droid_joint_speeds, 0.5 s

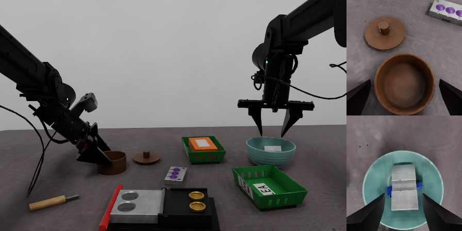R joints 3 123 110 -61 5 19, 479 -291 91, 25 -8 -97, -29 -96 0, 47. L joints -8 135 107 -44 42 66, 489 120 37, 12 -70 -70, -99 -16 0, 86. Camera -224 4 307, 97 -7 -23, -7 -100 0

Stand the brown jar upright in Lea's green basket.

[0.00, 0.01, 0.01, -0.01, 0.00, 0.00, 0.49, -0.02, 0.02, -0.02, 0.05, -0.01, -0.02, 0.08]
